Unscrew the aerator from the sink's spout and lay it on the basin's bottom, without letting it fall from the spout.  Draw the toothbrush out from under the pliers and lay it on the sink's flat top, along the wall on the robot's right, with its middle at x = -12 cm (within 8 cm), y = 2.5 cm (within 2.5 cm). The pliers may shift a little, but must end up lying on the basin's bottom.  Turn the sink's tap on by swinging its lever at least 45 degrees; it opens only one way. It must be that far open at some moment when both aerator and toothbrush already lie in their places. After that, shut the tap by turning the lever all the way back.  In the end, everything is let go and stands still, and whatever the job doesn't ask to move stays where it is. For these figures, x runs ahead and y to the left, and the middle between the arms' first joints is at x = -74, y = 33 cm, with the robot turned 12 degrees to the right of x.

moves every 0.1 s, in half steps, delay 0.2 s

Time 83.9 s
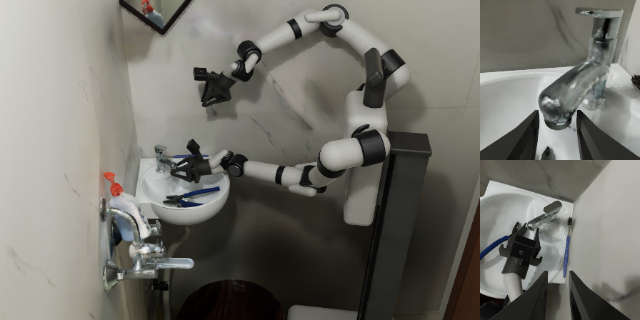C534 R468727663436577509481473595019e573660676 L439790656402519509509501600032e560769615

L498498500500500500480
L498500500500500500480
L500500498500500500480
L500502500500518500490
L500502500500534500490
L500502498500542498490
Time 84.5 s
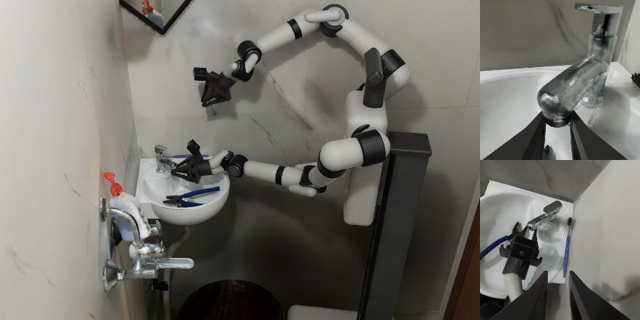C534 R468727663436577509481473595019e573660676 L439791656402519510511501599021e561769614

L500504500500542498490
L500504500498542498490
L502502502498542498490
L502504502500542498490
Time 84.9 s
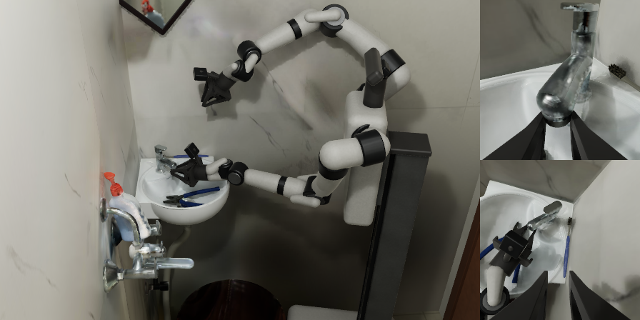C534 R468727663436577509481473595019e573660676 L439791656409519537538501593021e563774606

L502502502500542498490
L500502502498542500490
L500504502498544500490
L502510500500544498490
